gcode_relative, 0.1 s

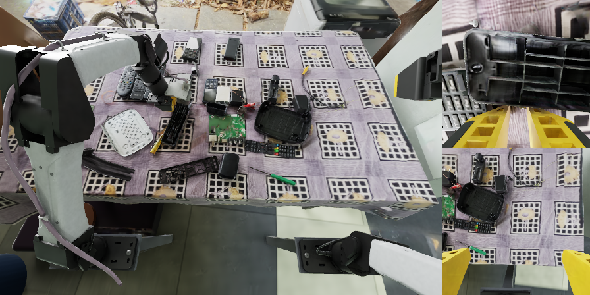R 275 -358 308, 46 0 -89, 0 -100 0, 94. L 460 176 13, 2 -19 -98, -99 15 -5, 16. Camera 54 -5 542, 42 0 -91, 2 -100 0

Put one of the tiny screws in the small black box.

T1 G91 G1 X0.0 Y0.0 Z0.0 A0.0 B0.0 C0.0 S94.0
T2 G91 G1 X-0.4 Y-0.3 Z-0.1 A0.1 B0.2 C0.2 S0.0
